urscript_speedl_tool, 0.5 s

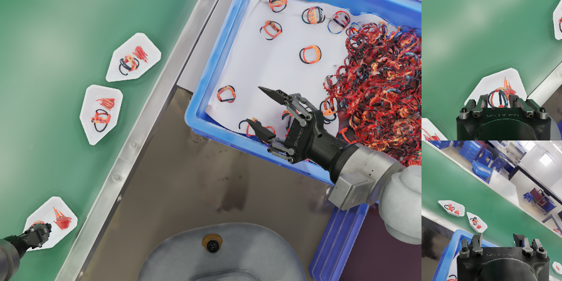R 77 776 186, -69 43 59, 28 -58 76, 60. L -352 997 -22, 4 97 25, 92 -14 38, 38. Camera 1055, 0 99 16, 100 0 0

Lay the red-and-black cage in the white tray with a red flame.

speedl(in_tool([0.000, 0.000, 0.000, 0.00, 0.00, 0.00]), a=5) # right
rq_move(103) # right
speedl(in_tool([-0.008, -0.005, 0.036, 0.00, 0.00, 0.00]), a=5) # left
rq_move(255) # left
